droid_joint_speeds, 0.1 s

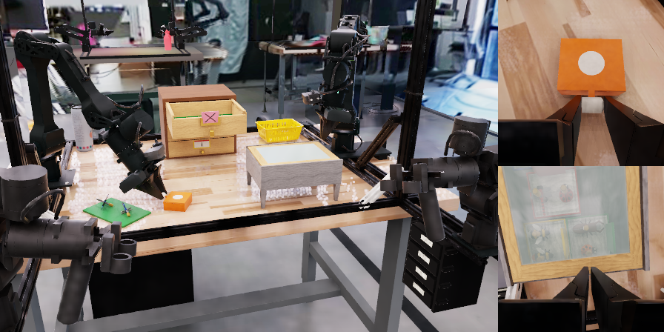R joints 57 87 74 -72 10 66, -213 -281 156, 4 18 -98, 98 -17 0, 0. L joints -38 92 38 0 -8 -10, -202 162 31, -24 -53 -81, -91 42 0, 20. Camera -1255 228 503, 90 -26 -36, -27 -96 0

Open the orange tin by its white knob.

[0.16, -0.02, -0.02, -0.02, -0.09, -0.06, 1.00, 0.00, 0.00, 0.00, 0.00, 0.00, 0.00, 0.83]
